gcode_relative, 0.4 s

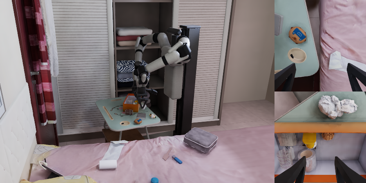R 252 -136 107, 2 0 -100, 49 87 1, 43. L 356 238 183, 1 0 -100, 14 99 0, 79. Camera 927 1695 851, -33 -88 -34, -94 35 0

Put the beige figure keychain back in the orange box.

T1 G91 G1 X-14.9 Y71.5 Z49.3 A0.1 B0.3 C0.7 S63.6
T2 G91 G1 X0.0 Y0.0 Z0.0 A0.0 B0.0 C0.0 S79.9
